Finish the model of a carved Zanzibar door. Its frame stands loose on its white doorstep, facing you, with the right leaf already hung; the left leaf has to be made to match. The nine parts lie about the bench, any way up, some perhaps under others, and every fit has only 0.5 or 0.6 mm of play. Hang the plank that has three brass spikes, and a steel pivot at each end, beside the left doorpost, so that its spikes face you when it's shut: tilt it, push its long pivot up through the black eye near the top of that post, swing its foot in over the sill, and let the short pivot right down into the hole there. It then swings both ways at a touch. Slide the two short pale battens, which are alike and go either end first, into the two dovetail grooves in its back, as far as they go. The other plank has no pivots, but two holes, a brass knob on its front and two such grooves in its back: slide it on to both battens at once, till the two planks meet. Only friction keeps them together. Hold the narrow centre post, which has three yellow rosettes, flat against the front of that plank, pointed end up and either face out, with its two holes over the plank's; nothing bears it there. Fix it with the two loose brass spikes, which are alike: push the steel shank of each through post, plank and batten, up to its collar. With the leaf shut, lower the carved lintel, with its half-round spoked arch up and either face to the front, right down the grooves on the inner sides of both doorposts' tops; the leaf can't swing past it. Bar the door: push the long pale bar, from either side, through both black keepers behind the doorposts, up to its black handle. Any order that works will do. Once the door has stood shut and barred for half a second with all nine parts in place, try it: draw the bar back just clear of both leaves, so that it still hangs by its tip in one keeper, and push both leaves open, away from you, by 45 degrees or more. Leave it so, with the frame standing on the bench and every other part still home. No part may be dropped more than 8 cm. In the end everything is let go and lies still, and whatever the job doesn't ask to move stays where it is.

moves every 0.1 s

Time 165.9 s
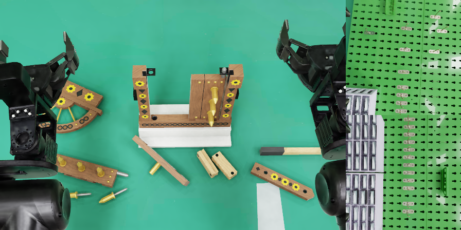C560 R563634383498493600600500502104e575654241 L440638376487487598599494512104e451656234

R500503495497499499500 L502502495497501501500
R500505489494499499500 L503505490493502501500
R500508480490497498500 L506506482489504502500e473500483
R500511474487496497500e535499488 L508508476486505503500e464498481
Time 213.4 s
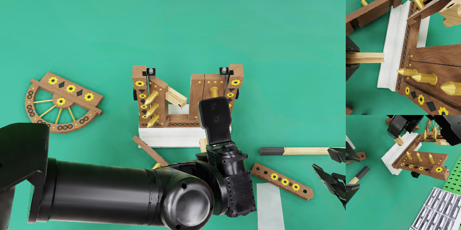C560 R566663323456558569573479565034e644600224 L518691335494584554599498515016e444611285

L493494495505518502490
L493494495505518502490
R497500501498499503500 L493495494505518502490
R494501501497498506500 L493494495506518502490
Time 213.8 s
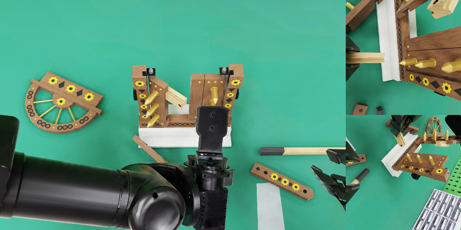C560 R565664323454558567573482566034e644601225 L517688333507580560599500488016e436605286

R490500503495496510500 L493495494506517502490
R487501503493495513500 L492495494506517502490
R485500505492495514500 L492495494507517502490
R482500505491495515500 L492495494507516503490e481493494
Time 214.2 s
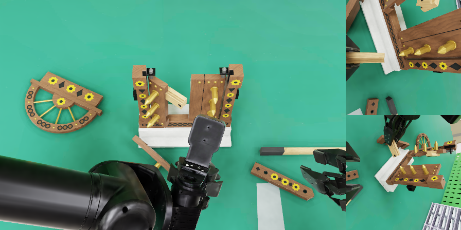C560 R559664323438555556568503573034e642606226 L514685331521573565593505464016e428600284

R479501505490495515500 L492496493507516503490e482495493
R477502505489494515500 L493495494508516502490
R474502506489494514500 L493495494509516503490
R472502507489494514500 L492496493509515503490
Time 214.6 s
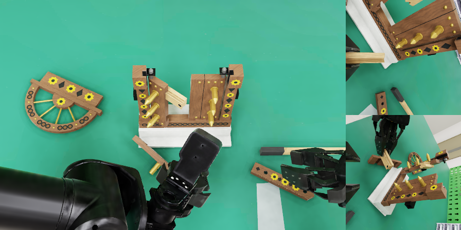C560 R549666323423549541559528576034e636617231 L513682329535565567582514444016e422597282

R470501506488493514500 L492496493509515503490
R470501506488493513500 L492497493509514504490
R470500507488493512500 L492496494510514504490
R469501506488493512500 L492496493511514503490
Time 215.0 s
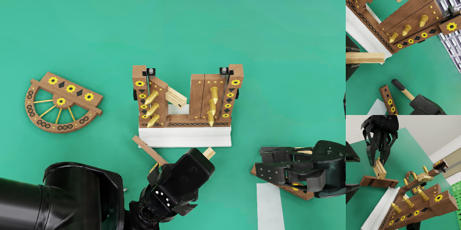C560 R539668324413542526545549574034e629625239 L511679327545558568569525432016e417594280

R471500506488493511500 L491497494511513503490e486499491
R474501505489493509500 L493499494509511503490
R480499505492495507500 L494500495506507502490
R484499504493496506500 L496500495505506501490
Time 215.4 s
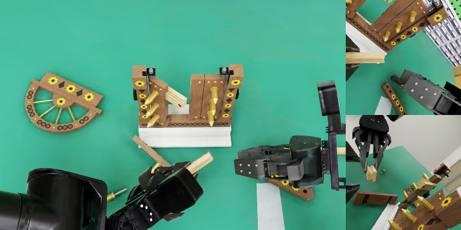C560 R528669325406533510531566568034e619630249 L509677325555549568556538427016e413593277

R487500502494496505500 L497499497505506501490
R488500502495497504500 L496500497504505502490
R489499502496497503500 L496500499503503501490
R491499502496497503500 L497500498503503501490
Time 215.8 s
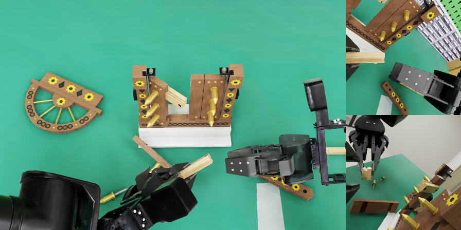C560 R524669325404528504524573564034e615631254 L508676324559546567551543426016e411592276

R491499502497497503500 L498501498503503501490
R491499501497498502500 L497501498503503501490
R491499501496498502500 L497501499502503501490
R494499501498498502500 L497502500
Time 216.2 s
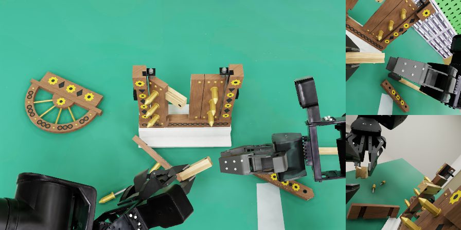C560 R522670325403526500520576562034e612631257 L508676323561544566548546425016e411592275

R497498501 L498501500
R499498501
R499498501
R499498500
R499498500
R499499500
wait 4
R497500501
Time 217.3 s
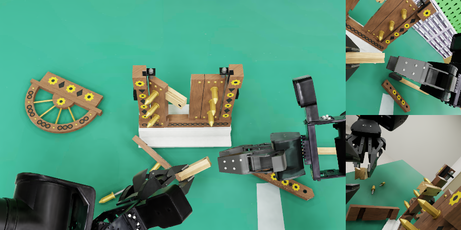C560 R521669326403525499519576562034e611631257 L507676323561544566547546425016e410592275

R494501501499501500500
R491503500
R490504499
R492504499
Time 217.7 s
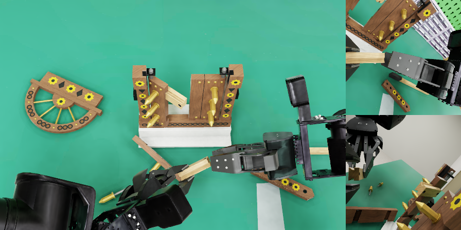C560 R518669326403525500519577561034e609632258 L507676323561544566547546425016e410592275

R494504499
R494505499
R493505499
R494504499
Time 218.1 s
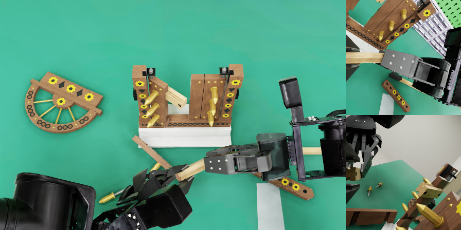C560 R515670326403525500519577561034e608633258 L507676323561544566547546425016e410592275

R495504499
R496504499
R497503499499500500466
R499503500499501500466
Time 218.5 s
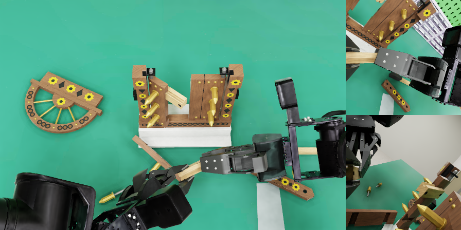C560 R514671326403525500520577561022e607633258 L507676323561544566547546425016e410592275

R500502499499500500478
R500501499499500500480
R500501499499500500480
R500501499499500500480
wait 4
L500500501501500500517
L500500501501500500517
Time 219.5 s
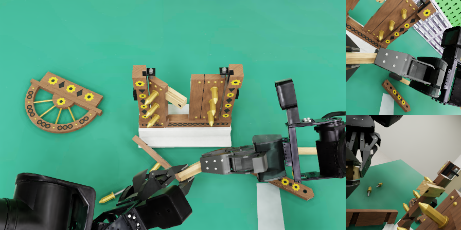C560 R514671326403525500520578560021e607633258 L507676323561544566547547425023e410592275

L500500501500500500514
hold
hold
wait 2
L498498497
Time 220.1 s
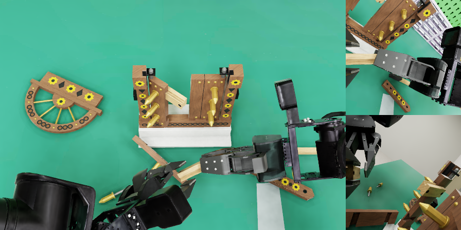C560 R514671326403525500520578560021e607633258 L507676323561544566547547425032e410592275

L495496494
L486492488
L479490485499499500500
R500501502499503499490 L472490488497497499500
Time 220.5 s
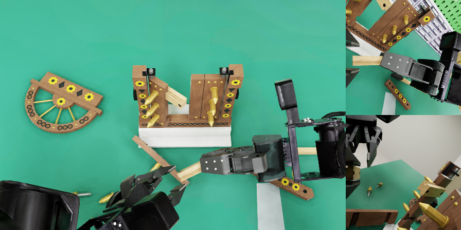C560 R514672326403525501521578560021e607634258 L501673319560545566548546425032e404589270

R500502504498506499490 L468489491496496499500
R500501501498504500490 L474492495497496499500
R501502502497506501490 L474493499497495499500e478497473
R500503505495510501490 L469494501495495499500
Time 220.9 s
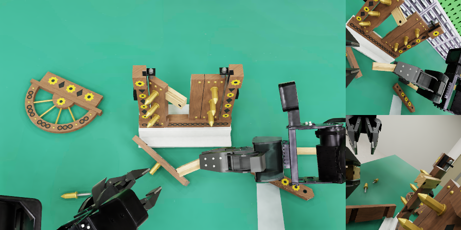C560 R514672328404526509526580555021e607636256 L490670317557548567553540426032e395586259

R500504505495510500490 L467492504495494498500
R499504505495510501490 L466492505496493498500
R499503506495511502490 L464494504495493498500
R500504505495511502490 L465494504495493498500
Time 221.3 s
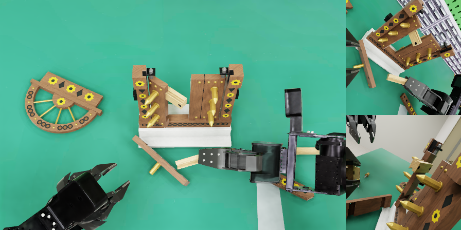C560 R513674331406526522533583544021e606639250 L475667319553551568561533428032e387585245

R500504505495512503490 L466493505495492498500
R500504506495512504490 L465493505495492498500
R499505504494511504490 L466492505496493498500
R499505506494513505490 L466492505496493498500
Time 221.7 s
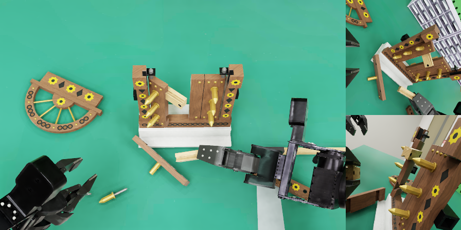C560 R514676334410524537536588531021e604644244 L461666320547555569568526432032e383587230

R499504508494515506490 L465492505496492497500
R499504503496510505490 L477493506498494498500
R499504504496510506490 L483495505499496499500
R500505509495514508490 L484495503498497499500
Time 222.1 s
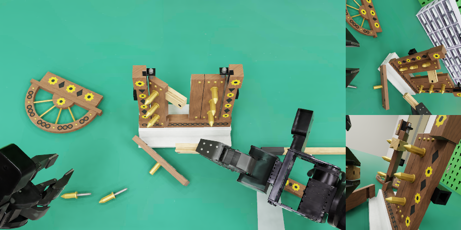C560 R514677337416520551534592519021e600649237 L452664321544557569574522436032e382590221

R499507508495516510490 L488497502499497499500
R499507507495516510490 L496498502
R499507508495515511490 Le500496502
R499506508496515513490
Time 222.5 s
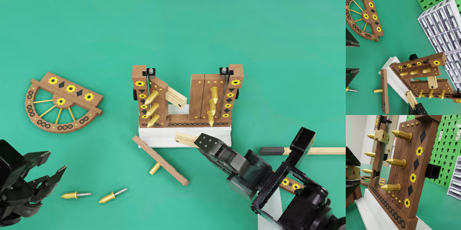C560 R514680342428512568523597507021e591654229 L450663322543557570575521437032e382591219

R499507508497514513490
R499508508497514514490
R498507510498512513490
R495507509499510511490e487502504
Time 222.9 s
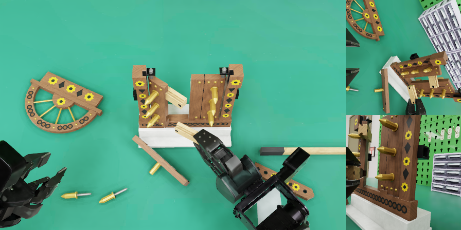C560 R513682346441502580505600501021e581657225 L450663321543557570575521437032e382591219

R497503506499506506490e501499507
R493502503500501501490
R495500506501501501490
R495499507
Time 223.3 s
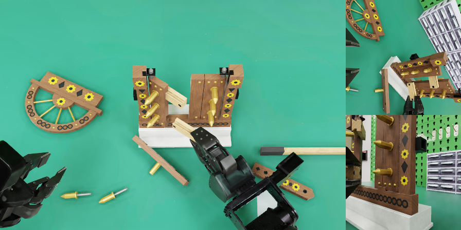C560 R511683347444500583501600501021e580657227 L450663322543557570575521437032e382591219

R494498505500501502490e503498510
R495498505e506497512
R493500504
R496499504
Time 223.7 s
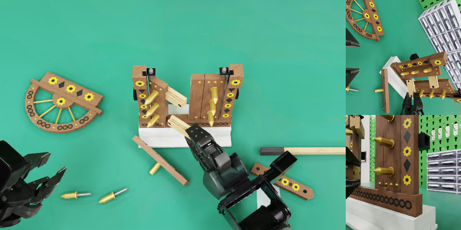C560 R509683349444499583499600500021e581656230 L450663322543557570575521437032e382591219

R499498503
R499498501e504498504
Re504499504
hold
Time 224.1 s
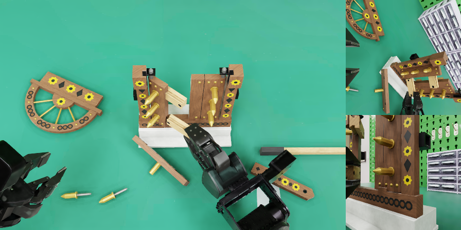C560 R509683349445499583499600500021e581656231 L450663322543557570575521437032e382591219

hold
hold
hold
hold
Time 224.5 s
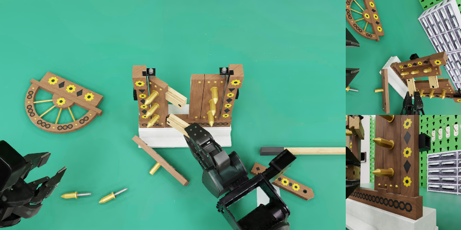C560 R509683349444499583499600501021e581656232 L450663322543557570575521437032e382591219

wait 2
R501500501
R501500502
hold
R500501501
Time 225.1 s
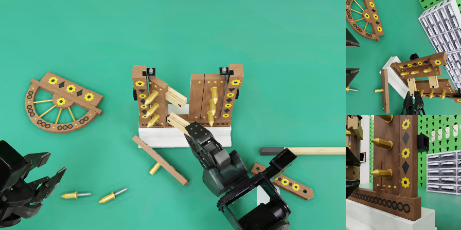C560 R509683350445499583499600501021e582656232 L450663322543557570575521437032e382591219

Re507498505
Re507498505
hold
hold
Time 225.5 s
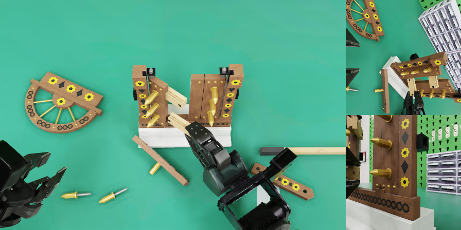C560 R509683350444499583500600501021e583655233 L450663322543557570575521437032e382591219

hold
hold
hold
hold
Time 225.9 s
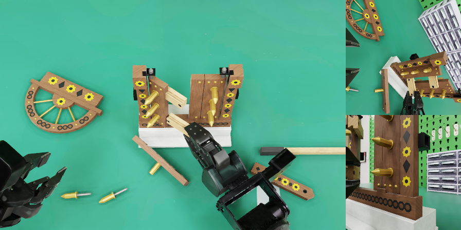C560 R509683350444499583499600500021e583655233 L450663322543557570575521437032e382591219

hold
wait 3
R501499501500501499490
hold
R499500500
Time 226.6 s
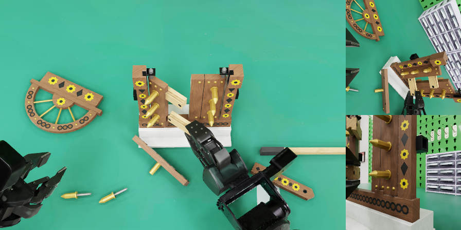C560 R509682350445499584500600501021e583655234 L450663322543557570575521437032e382591219

R498501501
R497500501e505497506
R497498501e506497507
R498497501
